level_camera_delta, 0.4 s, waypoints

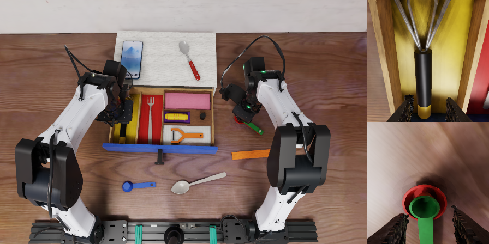R 217 817 311, 0 100 1, 62 -1 78, 39. L -202 788 277, 0 100 -1, 100 0 -2, 27. Camera 866, 1 95 32, 100 -1 0

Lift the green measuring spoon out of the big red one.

R499509493498501500501 L500460497500500500499
